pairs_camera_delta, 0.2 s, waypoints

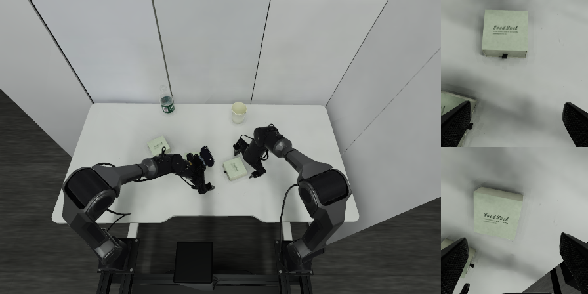R 94 68 929, -22 47 86, 52 80 -30, 99. L -54 112 925, 46 29 84, 38 79 -48, 99. Camera 941, 3 -52 -85

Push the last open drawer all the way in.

R: position x=+7 y=+7 z=-5 rotation rx=-0.8 ry=+0.2 rz=-0.3 grip=+1 | L: position x=-5 y=+2 z=-6 rotation rx=-0.2 ry=-0.2 rz=+0.1 grip=+1
